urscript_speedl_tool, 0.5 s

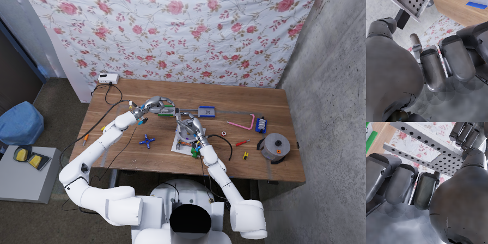R 3 1009 622, -97 -5 25, -23 -23 -94, 47, tips -62 -136 230, -61 -196 232, -21 -142 134, -1 -145 130, 17 -145 120. L -34 948 649, 91 31 -28, 21 24 95, 27, tips -76 149 215, -76 187 216, -35 150 115, -15 151 116, 7 157 113. Camera 1264, 2 86 51, 100 -2 0

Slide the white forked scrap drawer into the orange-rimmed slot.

speedl(in_tool([0.000, 0.000, 0.000, 0.00, 0.00, 0.00]), a=5) # right
rq_move(255) # right
set_thumb([0.000, 0.000, 0.000]) # right
set_index([0.000, 0.000, 0.000]) # right
set_middle([0.000, 0.000, 0.000]) # right
set_ring([0.000, 0.000, 0.000]) # right
set_little([0.000, 0.000, 0.000]) # right
speedl(in_tool([-0.001, -0.001, 0.034, 0.00, 0.00, 0.00]), a=5) # left
rq_move(186) # left
set_thumb([0.000, 0.000, 0.000]) # left
set_index([0.000, 0.000, 0.000]) # left
set_middle([0.000, 0.000, 0.000]) # left
set_ring([0.000, 0.000, 0.000]) # left
set_little([0.000, 0.000, 0.000]) # left
